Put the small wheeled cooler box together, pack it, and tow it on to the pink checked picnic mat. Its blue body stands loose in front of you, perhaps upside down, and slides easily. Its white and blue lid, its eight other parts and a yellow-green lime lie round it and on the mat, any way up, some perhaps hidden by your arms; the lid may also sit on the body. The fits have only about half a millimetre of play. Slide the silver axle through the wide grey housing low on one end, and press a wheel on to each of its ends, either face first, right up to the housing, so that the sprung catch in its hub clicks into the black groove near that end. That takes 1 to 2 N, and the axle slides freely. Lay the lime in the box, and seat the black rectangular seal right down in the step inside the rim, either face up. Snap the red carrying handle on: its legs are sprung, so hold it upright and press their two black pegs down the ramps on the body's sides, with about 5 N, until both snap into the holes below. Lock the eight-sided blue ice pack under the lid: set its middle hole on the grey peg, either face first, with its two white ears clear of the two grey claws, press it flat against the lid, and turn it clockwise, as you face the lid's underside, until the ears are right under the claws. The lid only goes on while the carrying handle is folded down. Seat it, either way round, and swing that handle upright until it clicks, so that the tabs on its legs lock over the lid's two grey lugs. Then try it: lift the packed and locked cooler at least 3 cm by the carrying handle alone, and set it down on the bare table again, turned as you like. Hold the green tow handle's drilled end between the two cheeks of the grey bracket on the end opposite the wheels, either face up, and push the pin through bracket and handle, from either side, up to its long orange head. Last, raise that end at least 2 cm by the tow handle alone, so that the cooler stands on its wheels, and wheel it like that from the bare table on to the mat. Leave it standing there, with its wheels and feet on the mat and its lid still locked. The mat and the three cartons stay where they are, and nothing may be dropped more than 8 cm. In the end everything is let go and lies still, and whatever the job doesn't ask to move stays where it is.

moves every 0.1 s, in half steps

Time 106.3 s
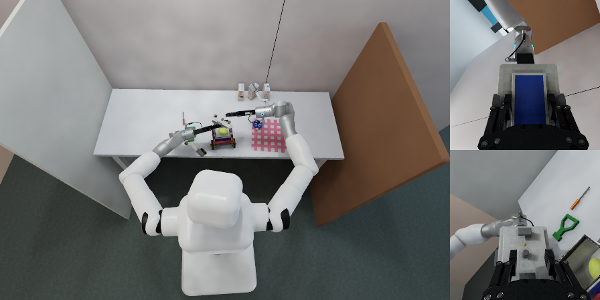C562 R510756434403525506523575562049e593740352 L499762421595474516512581558048e401754344

R542530517496524476533 L456516502465494510490
R539530515498524476514 L457516499466494512490
R539530515497524474505e534488474 L459514499466496512490
R539530515497524474500e530482476 L457512499465496510490
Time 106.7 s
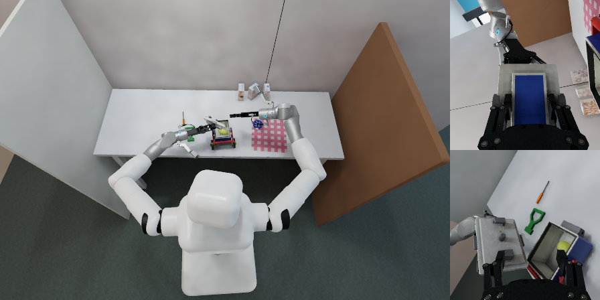C562 R518763437412543522547570554072e600740347 L491766422596487525504594535048e392750339

R541532515497524474500 L457514499465496510490
R539530515497524474500 L459514499466496512490
R539530515497524474500 L459516499466496512490
R537530516498524476500 L459514499466496512490
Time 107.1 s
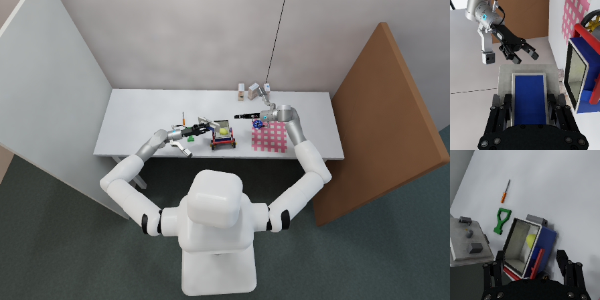C562 R527771441428559535569560541072e604738343 L483769422596502529495599509048e387745335

R539530515496524476500 L457516499466494512490
R540530517495524474500e508478497 L457514499468496512490
R538530518497524474500e506476499 L459516497466496512490
R540528519499524474500 L459516499466496512490
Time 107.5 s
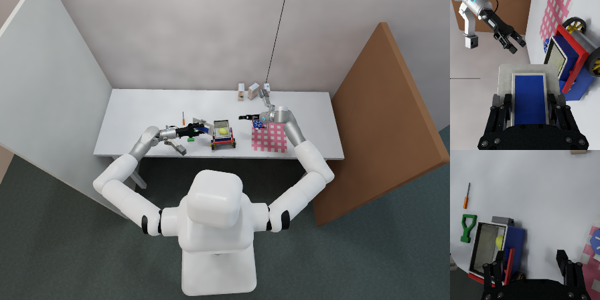C562 R535779444447573544585546525072e605736343 L475772422594517530487598483048e383740332

R540528517497524474500 L457514499466496512490
R538528518497524474500 L458514501466496512490
R534528518498524476500 L458514501468496512490e495482497
R536530518498524476500 L458516501468496512490e498486500
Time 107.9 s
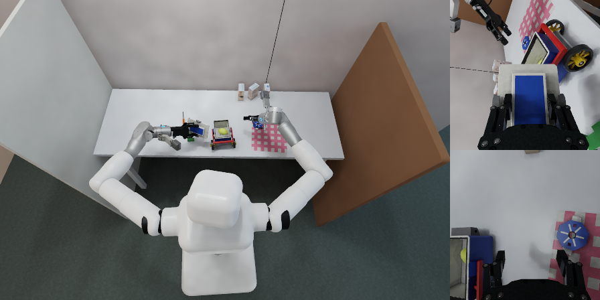C562 R544787448471582550595529507072e603735345 L467776421591532526480589458048e382735332

R536530518497524474500 L456514502466494512490
R536530518497524474500 L456514502466494512490
R536528520496524476500 L476508500481498507490
R534526518496522480500 L492502503
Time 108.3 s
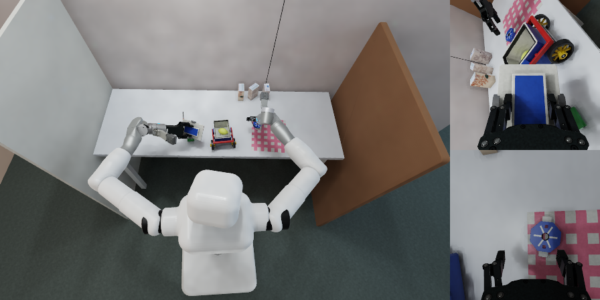C562 R552794451495586550599511490072e598736349 L461778422588542522477578443048e382732333

R523516514500516486500
R516514511500510490500
R512516510499508492500
R512516508499506494500
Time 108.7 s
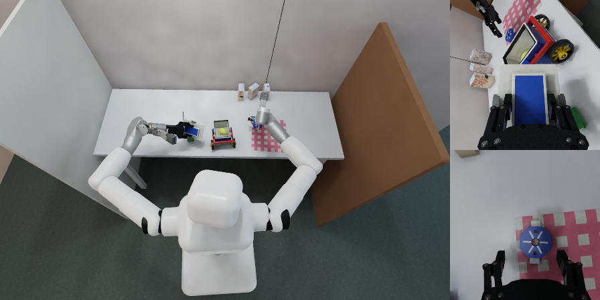C562 R555797453505587550599504484072e595737352 L461778422588542521476578443048e383732333

R510514508499504496500
R510512508500506498500
R507512507500506498500
R509512506499504496500
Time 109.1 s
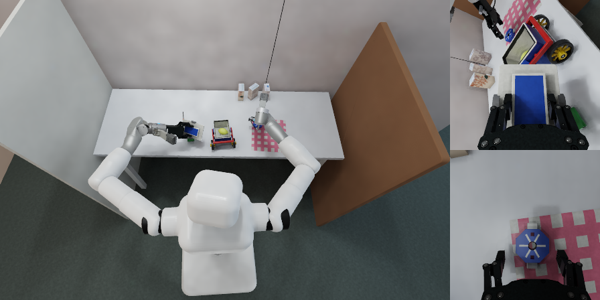C562 R556800454508587549598502481072e593738353 L461778422588542521476578442048e383732333

R509512506499504496500
R505506503
hold
R502498502
